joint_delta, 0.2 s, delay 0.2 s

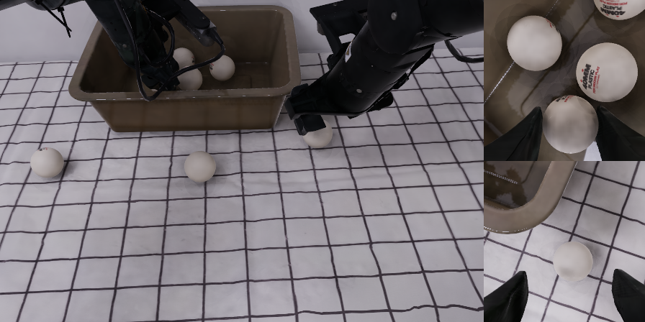R joints 22 108 -65 0 22 0, 411 -126 70, 43 18 -89, 38 -92 0, 62. L joints -19 143 -123 -4 51 36, 549 106 31, 34 -13 -93, -76 -62 -20, 39. Camera -16 -33 443, 69 2 -73, 0 -100 -3

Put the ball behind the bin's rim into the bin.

R496502507501501501501 L504495501501500501495
